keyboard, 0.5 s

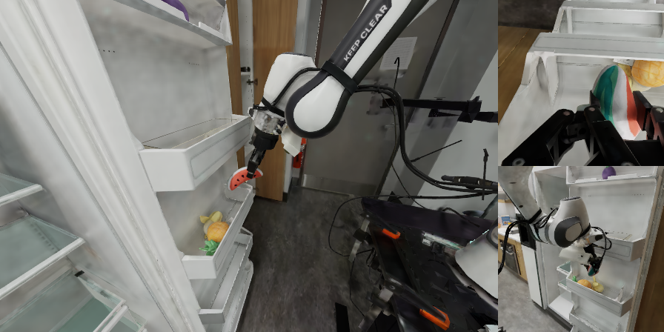R 2 266 478, -29 94 18, -32 8 -94, 37. Camera 521, -1 45 89, 100 3 0

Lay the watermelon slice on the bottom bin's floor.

> a30 f56 w30 i1 e8 j13 x37
